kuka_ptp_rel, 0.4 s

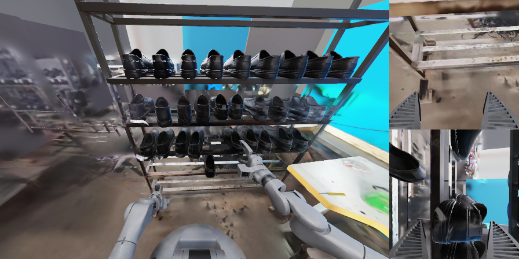R joints -79 -55 -13 -129 -47 -32 0, 560 -260 72, 97 11 -20, 20 2 98, 119. L joints 68 1 0 -103 0 54 0, 438 234 -281, 52 0 -86, -1 -100 -1, 119. Base. Camera 45 25 559, 84 0 -54, 0 -100 1

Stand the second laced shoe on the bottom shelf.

R: PTP_REL {A1 0.08, A2 0.00, A3 -0.24, A4 0.05, A5 0.00, A6 0.00, A7 -0.05}
R: GRIP(119.8)
